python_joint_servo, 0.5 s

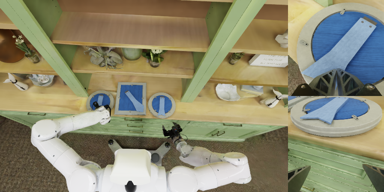R joints -13 -13 -55 -117 67 -28 -29, 382 -242 176, 80 27 -53, 33 -95 0, 86. L joints -17 -37 48 -111 -150 -20 61, 473 326 241, 45 36 -82, 62 -78 0, 0. Camera 41 -38 1353, 46 1 -89, 4 -100 1
right.servo_j([-0.234, -0.223, -0.954, -2.036, 1.168, -0.494, -0.514])
right.gripper.move(0.086)
left.servo_j([-0.302, -0.651, 0.835, -1.931, -2.610, -0.357, 1.057])
left.gripper.move(0.000)

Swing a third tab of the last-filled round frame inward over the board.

right.gripper.move(0.087)
left.servo_j([-0.340, -0.422, 0.871, -1.879, -2.510, -0.134, 0.974])
